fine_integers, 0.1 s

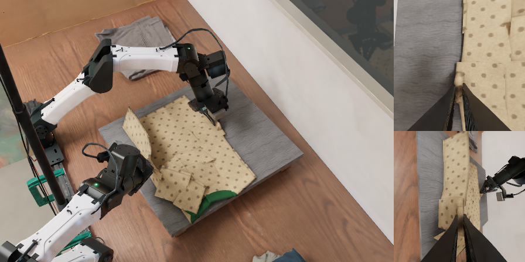R 227 -83 179, 62 51 -60, 69 3 73, 10. L 501 14 105, 15 -48 -86, -99 -8 -12, 12. Camera 26 -756 1221, 29 54 -79, 88 -47 0
22672,-8339,17891,16094,20982,12944,1049,50105,1445,10536,20322,-19365,6585,1206

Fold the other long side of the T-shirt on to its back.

22677,-8335,17902,16092,20992,12927,0,50088,1451,10546,20318,-19354,6565,0
